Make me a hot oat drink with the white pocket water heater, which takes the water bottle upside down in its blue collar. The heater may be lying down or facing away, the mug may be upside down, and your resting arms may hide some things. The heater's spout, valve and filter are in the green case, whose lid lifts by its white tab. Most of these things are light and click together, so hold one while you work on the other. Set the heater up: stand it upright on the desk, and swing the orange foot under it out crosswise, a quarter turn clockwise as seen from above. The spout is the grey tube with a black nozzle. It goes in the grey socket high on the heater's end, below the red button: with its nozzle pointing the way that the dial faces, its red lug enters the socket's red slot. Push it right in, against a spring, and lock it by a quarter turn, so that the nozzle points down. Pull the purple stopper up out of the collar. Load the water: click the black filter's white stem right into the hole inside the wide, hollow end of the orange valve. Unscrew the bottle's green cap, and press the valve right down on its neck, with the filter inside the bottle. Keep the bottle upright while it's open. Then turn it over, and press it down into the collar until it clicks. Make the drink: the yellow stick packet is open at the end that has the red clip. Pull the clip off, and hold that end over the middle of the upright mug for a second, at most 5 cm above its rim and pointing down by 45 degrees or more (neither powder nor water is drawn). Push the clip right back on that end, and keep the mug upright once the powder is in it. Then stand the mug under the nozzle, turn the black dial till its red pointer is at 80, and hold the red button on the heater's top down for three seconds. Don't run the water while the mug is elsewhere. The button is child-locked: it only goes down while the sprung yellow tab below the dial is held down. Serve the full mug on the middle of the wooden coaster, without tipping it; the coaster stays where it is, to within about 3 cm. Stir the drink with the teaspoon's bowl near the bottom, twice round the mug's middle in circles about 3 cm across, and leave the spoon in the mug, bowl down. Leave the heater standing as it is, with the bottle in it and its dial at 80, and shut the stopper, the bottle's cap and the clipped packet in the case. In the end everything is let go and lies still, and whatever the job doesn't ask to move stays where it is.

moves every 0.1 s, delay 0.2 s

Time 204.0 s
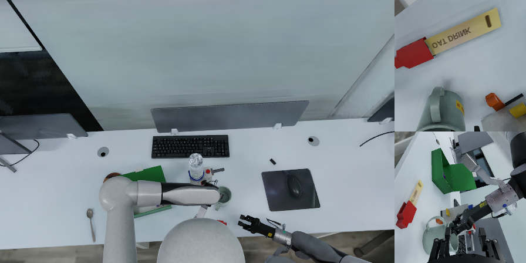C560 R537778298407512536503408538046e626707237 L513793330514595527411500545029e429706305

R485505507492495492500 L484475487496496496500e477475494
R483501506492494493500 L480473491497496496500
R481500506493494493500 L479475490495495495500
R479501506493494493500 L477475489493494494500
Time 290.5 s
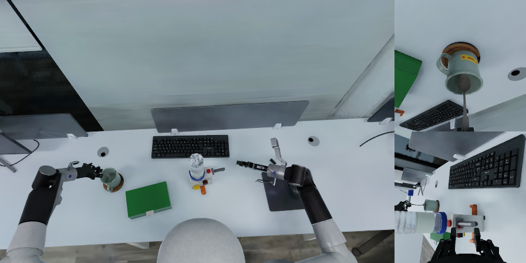C560 R542771360419542540551585513029e615744258 L379769353541581543425502566011e371696251

L500512500
L500510500
L500508500
L499508500
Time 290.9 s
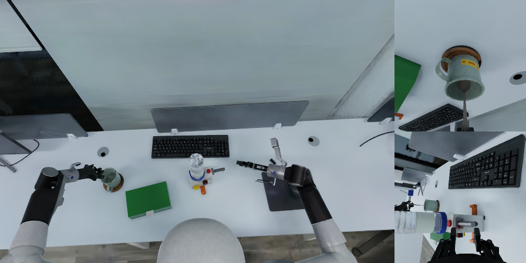C560 R542771360419542540551585513029e615744258 L379773353541581543425502566011e371697252

L499508500
L500508500
L500505500
hold
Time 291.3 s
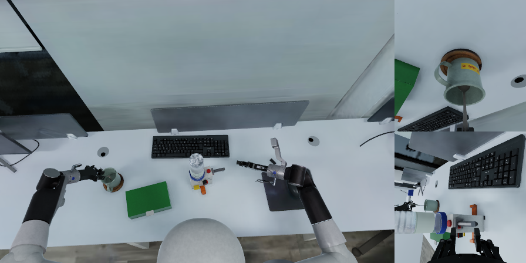C560 R542771360419542540551585513029e615744258 L378776353540581543425502566011e371697253

hold
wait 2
L500503500
L500506500
L500506500
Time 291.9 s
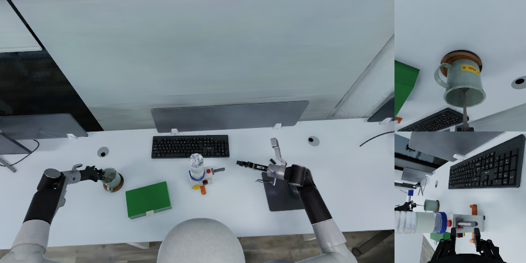C560 R542771360419542540551585513029e615744258 L378777353540581543425502566011e371697253

L500506500
L500507500
L500506500
L500506500
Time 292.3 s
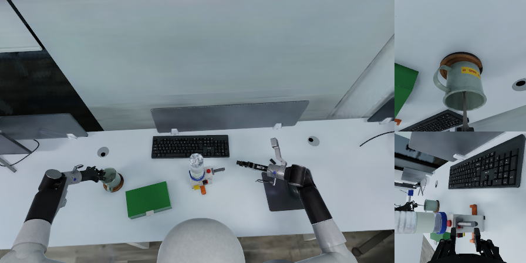C560 R542771360419542540551585513029e615744258 L378779353540581543425502566011e372698254

L500507500
L500507499
L500500500
L500500500500500500490
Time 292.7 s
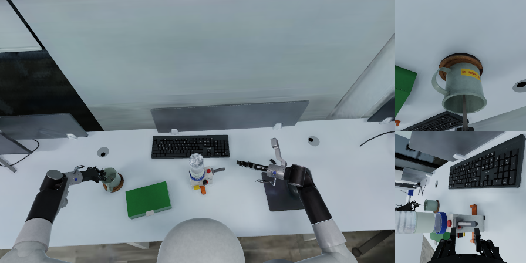C560 R542771360419542540551585513029e615744258 L379780354541580544425501566011e372698255

hold
hold
hold
hold
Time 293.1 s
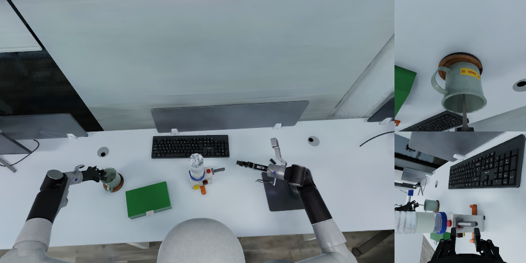C560 R542771360419542540551585513029e615744258 L379780354541580544425501567011e372698254

L504497495499500500490
L509493490498500501490
L511493496
L510495507
L504498511
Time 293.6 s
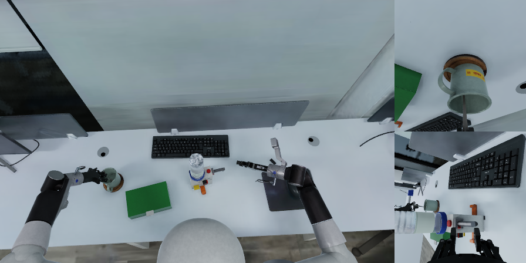C560 R542771360419542540551585513029e615744258 L381779351540581542425502566011e371698253

L499499512
L493499511
L491499509
L489499505
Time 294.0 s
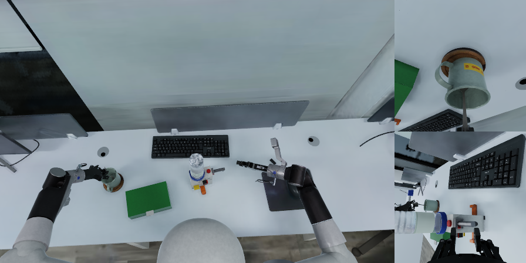C560 R542771360419542540551585513029e615744258 L381779355540581543425502566011e372697256

L489499501
L490499497
L491499495
L492500491
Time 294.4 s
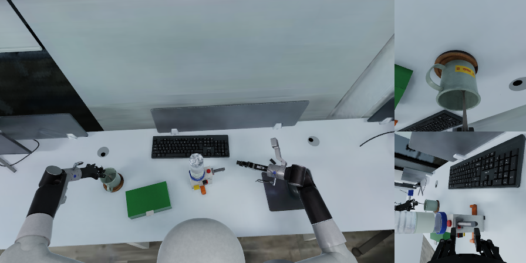C560 R542771360419542540551585513029e615744258 L377779356540581543425502567011e373697258

L494499489e495507486
L500498488e494507483
L505498489
L509497491
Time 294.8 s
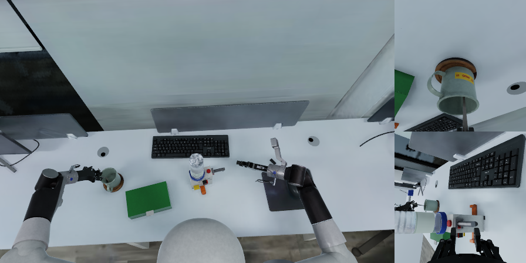C560 R542771360419542540551585513029e615744258 L374779352540582542425502566011e372699254

L511497494
L512498497
L513498500
L512498504
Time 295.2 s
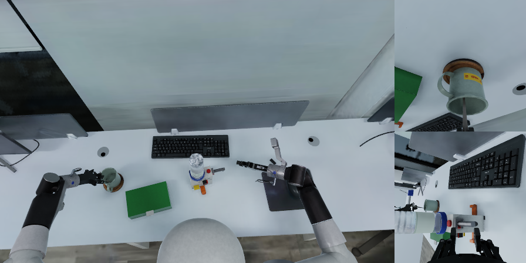C560 R542771360419542540551585513029e615744258 L379779349540581542425502566011e370700249

L511498507
L509498511
L507499513
L500499514
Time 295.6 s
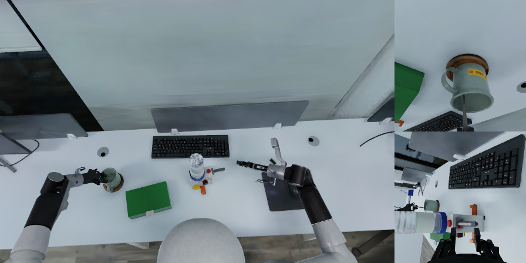C560 R542771360419542540551585513029e615744258 L382779351540581543425502566011e370699250

L497499513
L494499510
L492499508
L489499505
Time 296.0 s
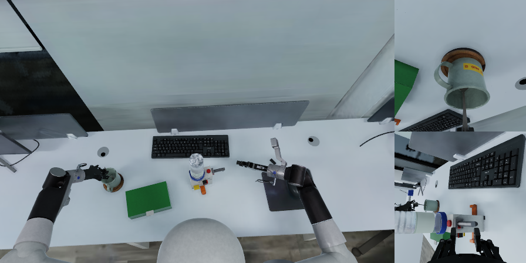C560 R542771360419542540551585513029e615744258 L380779356540581543425502566011e372698256

L488499502
L489499498
L491499495
L493500490
